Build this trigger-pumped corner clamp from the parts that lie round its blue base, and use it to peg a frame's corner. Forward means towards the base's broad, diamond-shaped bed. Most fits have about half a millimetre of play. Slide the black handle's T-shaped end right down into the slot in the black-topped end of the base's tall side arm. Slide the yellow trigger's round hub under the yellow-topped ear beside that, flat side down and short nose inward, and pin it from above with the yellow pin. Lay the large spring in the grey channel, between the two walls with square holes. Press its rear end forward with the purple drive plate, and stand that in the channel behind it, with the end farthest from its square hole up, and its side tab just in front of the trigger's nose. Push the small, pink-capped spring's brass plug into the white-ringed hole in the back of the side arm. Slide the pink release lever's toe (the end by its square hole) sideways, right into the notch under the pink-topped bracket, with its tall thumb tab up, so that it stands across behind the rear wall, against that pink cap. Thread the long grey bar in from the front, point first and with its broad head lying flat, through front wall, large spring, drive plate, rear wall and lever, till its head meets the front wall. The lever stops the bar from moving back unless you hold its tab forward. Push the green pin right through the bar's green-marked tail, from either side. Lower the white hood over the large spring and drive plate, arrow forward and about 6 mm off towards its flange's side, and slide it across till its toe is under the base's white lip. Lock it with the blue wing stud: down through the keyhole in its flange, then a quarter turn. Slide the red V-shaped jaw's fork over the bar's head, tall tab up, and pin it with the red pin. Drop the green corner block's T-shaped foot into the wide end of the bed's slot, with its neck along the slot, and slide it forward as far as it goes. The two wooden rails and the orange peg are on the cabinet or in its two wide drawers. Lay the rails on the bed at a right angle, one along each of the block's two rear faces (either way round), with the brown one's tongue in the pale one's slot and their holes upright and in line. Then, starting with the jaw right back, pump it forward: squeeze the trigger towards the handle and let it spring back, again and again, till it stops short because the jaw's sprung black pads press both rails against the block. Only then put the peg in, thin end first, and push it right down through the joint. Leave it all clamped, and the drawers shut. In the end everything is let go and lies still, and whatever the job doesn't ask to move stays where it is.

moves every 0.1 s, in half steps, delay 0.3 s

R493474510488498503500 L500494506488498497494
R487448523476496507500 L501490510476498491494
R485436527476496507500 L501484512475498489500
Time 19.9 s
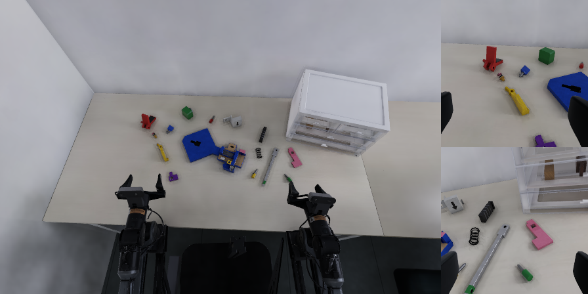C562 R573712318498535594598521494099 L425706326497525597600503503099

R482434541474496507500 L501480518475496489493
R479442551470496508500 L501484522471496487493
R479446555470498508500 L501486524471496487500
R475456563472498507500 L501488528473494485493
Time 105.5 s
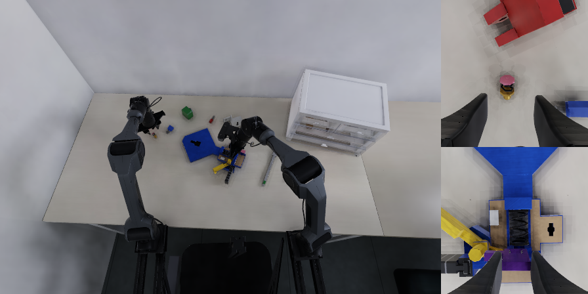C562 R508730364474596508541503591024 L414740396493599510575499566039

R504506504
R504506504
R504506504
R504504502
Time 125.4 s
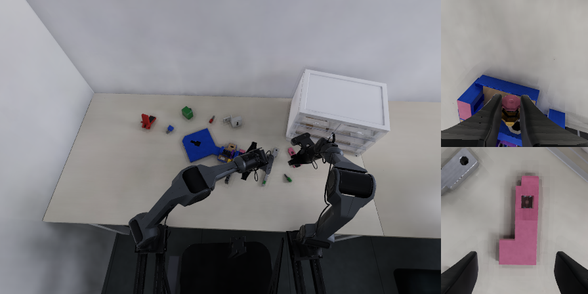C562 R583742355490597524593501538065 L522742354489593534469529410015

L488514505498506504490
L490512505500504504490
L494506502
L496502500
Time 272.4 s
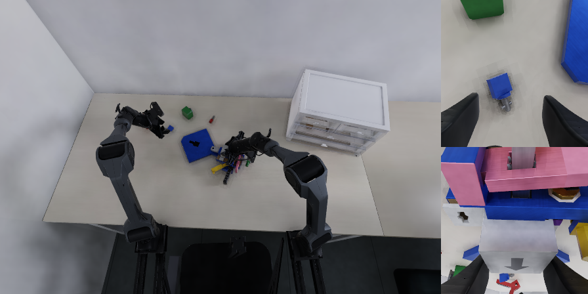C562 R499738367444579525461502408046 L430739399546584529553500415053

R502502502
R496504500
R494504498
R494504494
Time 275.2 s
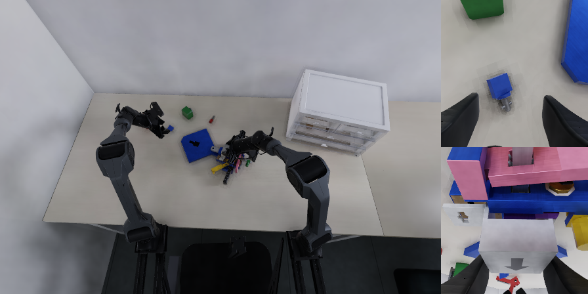C562 R500736367443578524461500408046 L430739399546584529553500415053

R499506512
R499506512
R499506512
R501504512
R505500512
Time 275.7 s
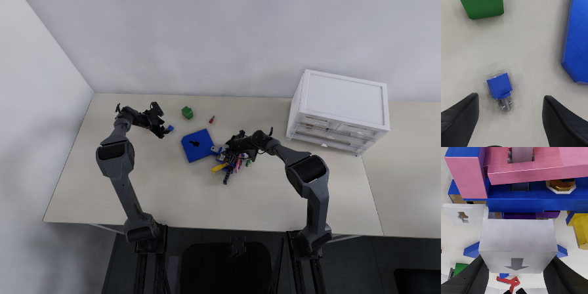C562 R500737367442578524461499408046 L430739399546584529553500415053

R507500512
R505500510
R504500508
R504500506
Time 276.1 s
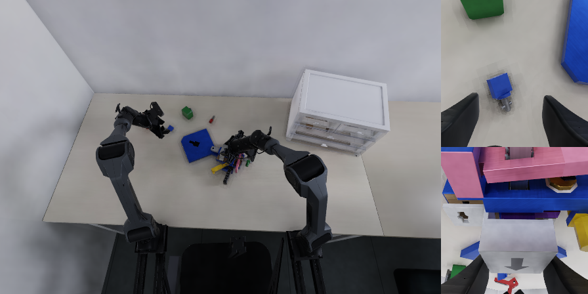C562 R499737367442578523462498408046 L430739399546584529553500415053

R504500506
R504500504
R504500502
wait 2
R504498502
R506498502
R506498502
R504496500
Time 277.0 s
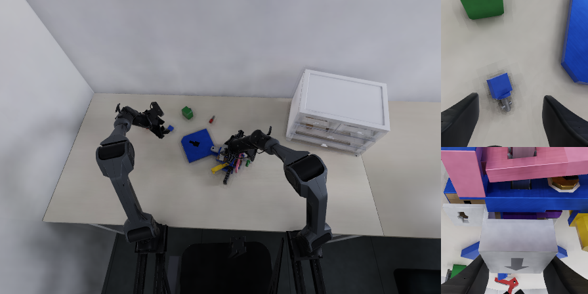C562 R499737367442578523462499408046 L430739399546584529553500415053

R504498500
R504498502
R506500502
R506502504
R504502502
hold
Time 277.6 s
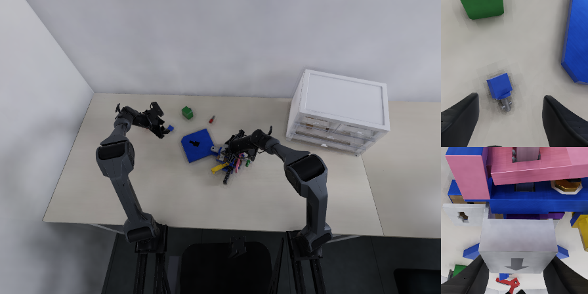C562 R499737368442578523461499408046 L430739399546584529553500415053

hold
hold
hold
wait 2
R498504498
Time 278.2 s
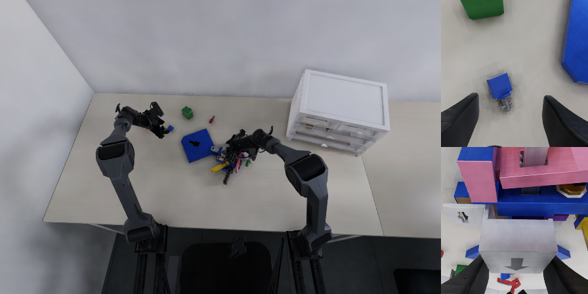C562 R500737368443578523462499408046 L430739399546584529553500415053

R496506498
R494506498
R494504496
R494504496
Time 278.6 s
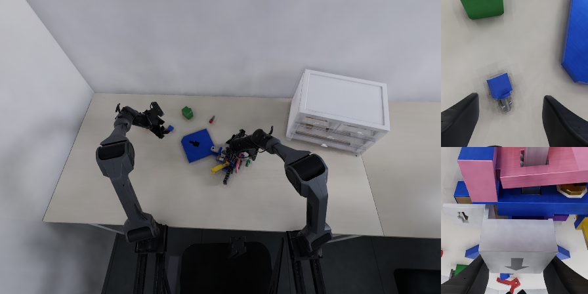C562 R500737368442578523462499408046 L430739399546584529553500415053

R494506494
R494506494
R494506496
R496506496
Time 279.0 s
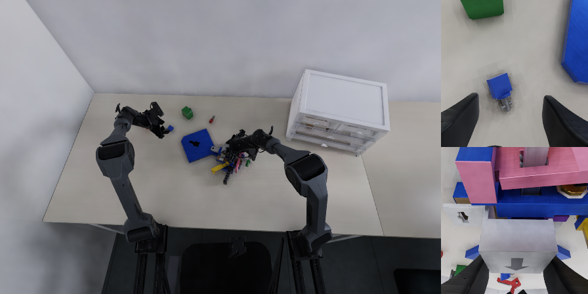C562 R500738368442578523461499408046 L430739399546584529553500415053

R496506496
R496504496
R496504496
R498504496
R498504496
R498502494
R498502492
R497502490
R495502488
R495504488
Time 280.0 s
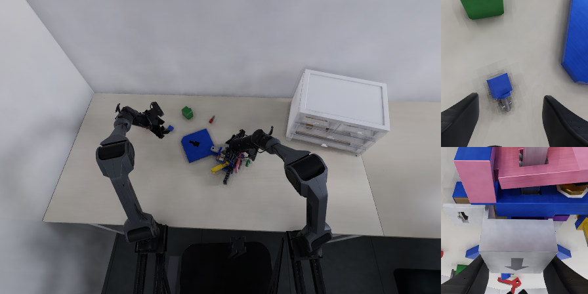C562 R500738369442578524461499408046 L430739399546584529553500415053

R495508490
R495508490
R495510490
R495510490
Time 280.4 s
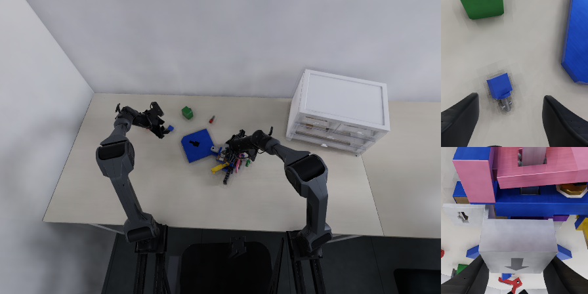C562 R500738368443578525461500408046 L430739399546584529553500415053

R495510490
R495510490
R495508490
R495510490
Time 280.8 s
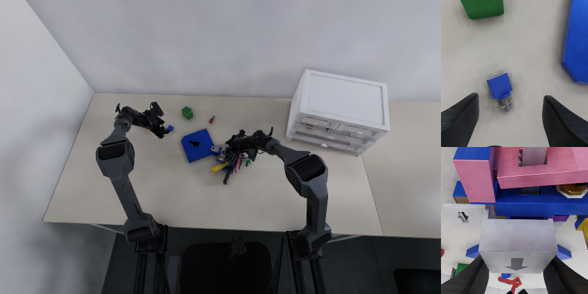C562 R500738368442578525461500408046 L430739399546584529553500415053

R495510490
R495508490
R495510490
R495508486
R493506484
R493506482
R493504482
R493504482
R493504482
R493504482
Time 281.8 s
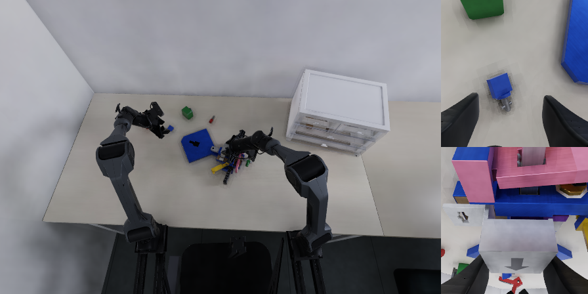C562 R500738368443578526460501408046 L430739399546584529553500415053

R495504484
R495504484
R495504486
R495504486
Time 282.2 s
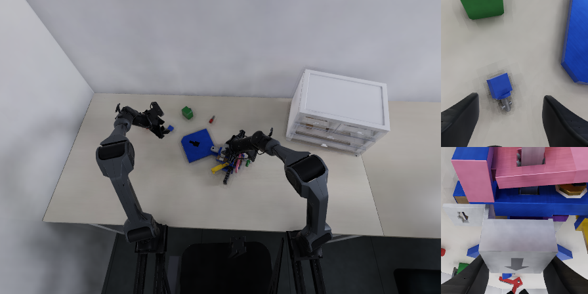C562 R500737368443578526460502408046 L430739399546584529553500415053

R495504490
R498504492
R500500496
R500500496
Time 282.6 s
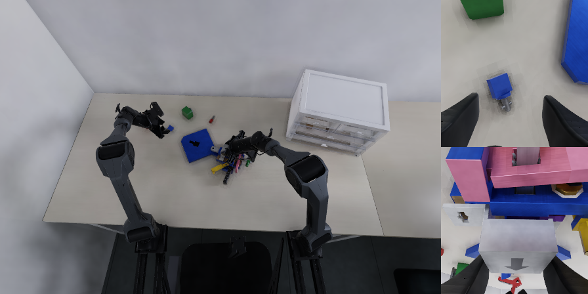C562 R500738367443578526460502408046 L430739399546584529553500415053

R500502496
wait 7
R498500498
R498502500
R498504500
R498506500
R498506500
R496506500
R496506500
R498506500
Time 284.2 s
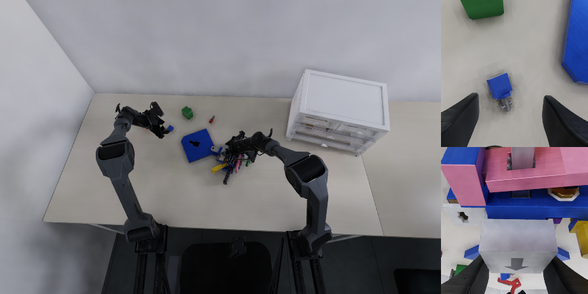C562 R500738367443578525460501408046 L430739399546584529553500415053

R498506500
R496506500
R496506500
R498504500
R498502502502498500490
R496500504502496500490
R496502504
R496500504
R501500510
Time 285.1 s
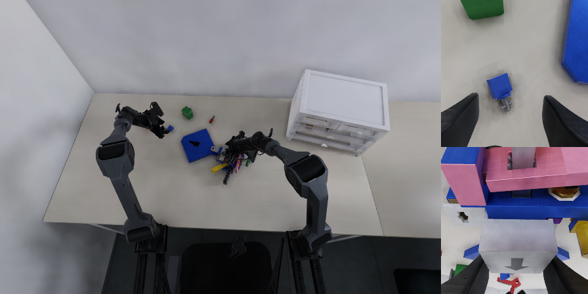C562 R500738367443578525460500408046 L430739399546584529553500415053

R501502512
R501500512
R501500512
R501500512
R501502512
R501502512
R501500512
R501500512
R501502512
R500500508
R500498506502504498490
R500498502
R498500500
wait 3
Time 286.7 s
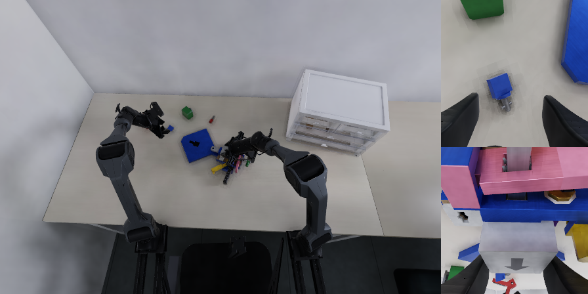C562 R499739366442578523463500407046 L430739399546584529553500415053

hold
R500498498
R500496494
R500496492
R502494492
R502494492
R502494492
R502496492
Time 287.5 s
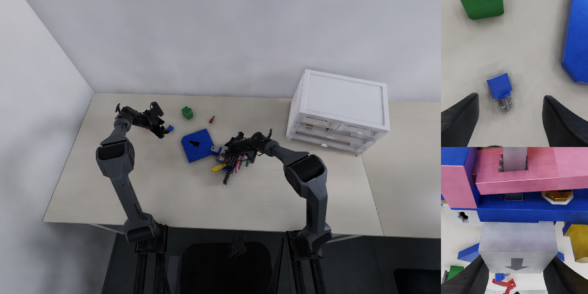C562 R499739366442578523463500407046 L430739399546584529553500415053

R502496494
R502494492
R500494492
R500494492
R502496492
R502494498502502498514
R502494502
R502492508
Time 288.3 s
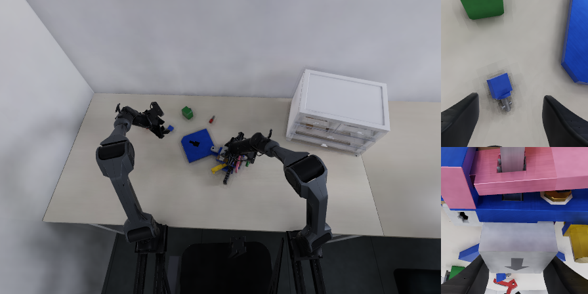C562 R499739366442578524462500408046 L430739399546584529553500415053

R507488520506502498494
R505488520506502500494
R505488518506504500500
R505488516
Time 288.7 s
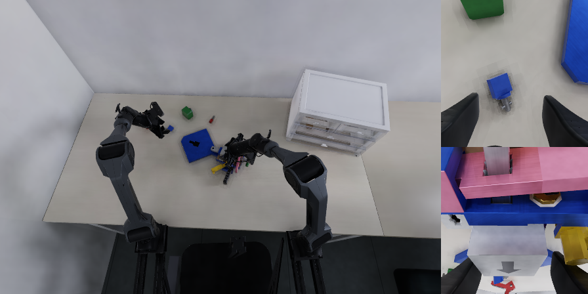C562 R498739364443579522462499408058 L430739399546584529553500415053

R505488516
R505488516
R505488516
R503488514
R503488514
R503490514
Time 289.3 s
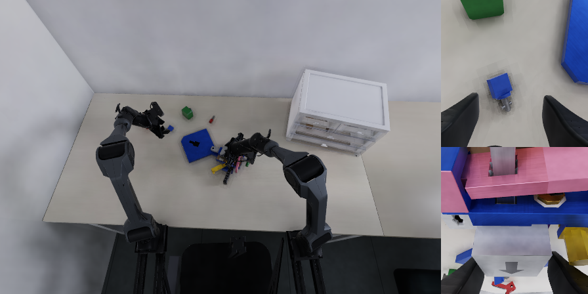C562 R499739365443579523462499408053 L430739399546584529553500415053

R503490512
R503490512
R503490512
R503492510
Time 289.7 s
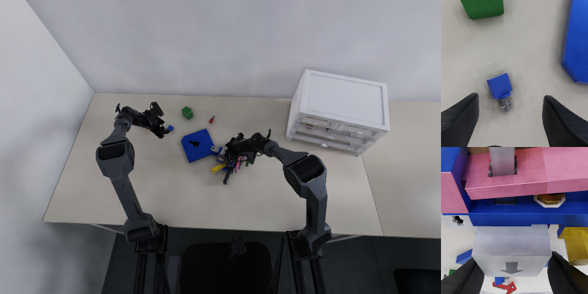C562 R499739365443579523462499408053 L430739399546584529553500415053

R502492508
R500494506
R500494506
R500496504
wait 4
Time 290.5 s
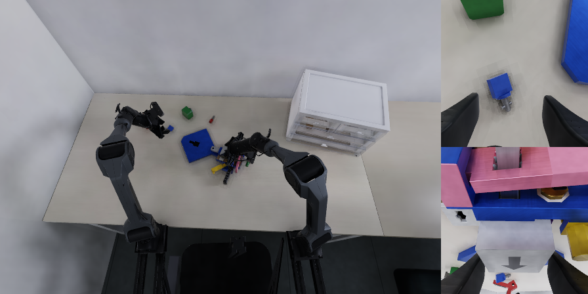C562 R499739366443579523461500408053 L430739399546584529553500415053

R512484497 L508508506500486500500
R526466497 L517518513500472498500
R534458492502496498500 L523526519500460498500
R539460488502494496500 L529530523500456498500
R533472486506484492500 L529528521500458498500
R528480491509474490500 L525528519500462498500
